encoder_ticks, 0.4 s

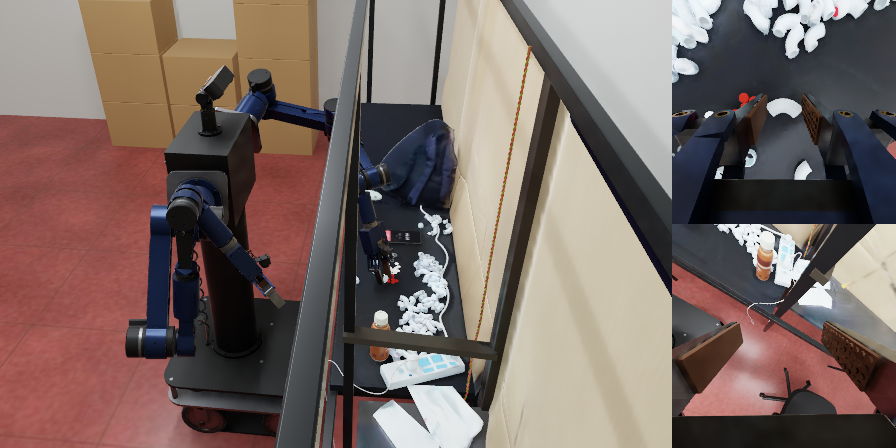R joints 87 -68 -147 87 141 -22, 237 -507 311, 55 0 -84, 47 -82 31, 75. L joints -3 93 -48 91 -56 142, 491 -74 45, 29 -24 -93, -53 -85 6, 36. Camera 491 -1559 1264, -9 82 -56, 99 10 0
3040,1278,375,3034,3649,1797,75,2017,3110,1506,3089,1408,3668,36

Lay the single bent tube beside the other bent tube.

3040,1278,375,3034,3649,1797,75,2042,3075,1399,3158,1416,3584,34
